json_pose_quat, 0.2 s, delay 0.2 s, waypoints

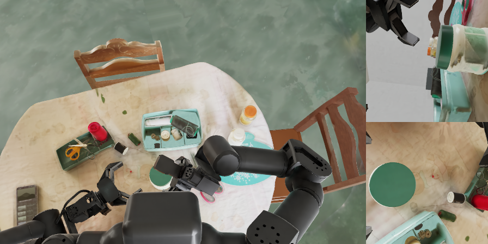R 228 -1 132, 18 46 -87, 93 -37 0, 100. L 228 114 188, 62 -78 -9, 78 62 -8, 107. Camera 54 -44 1171, 34 0 -94, 1 -100 0
{"right": {"position": [0.228, -0.001, 0.132], "rotation": [0.145, -0.800, -0.542, -0.212], "gripper": 0.100}, "left": {"position": [0.228, 0.114, 0.188], "rotation": [0.595, 0.293, 0.676, -0.321], "gripper": 0.107}}

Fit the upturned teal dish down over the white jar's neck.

{"right": {"position": [0.226, -0.009, 0.142], "rotation": [0.147, -0.800, -0.540, -0.216]}}
